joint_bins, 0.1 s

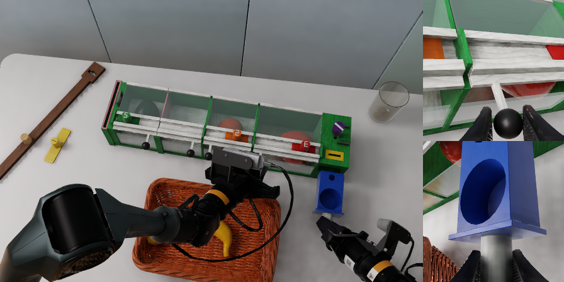R joints -27 110 -6 -58 -61 45, 255 -245 64, 68 51 -53, -2 -70 -71, 20. L joints -57 130 -61 -38 -38 -7, 354 -93 93, 72 -50 -49, -30 -86 42, 18. Camera 20 -35 939, 41 5 -91, 12 -99 0

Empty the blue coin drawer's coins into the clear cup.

128 128 128 128 128 128 16 128 128 128 128 128 128 29
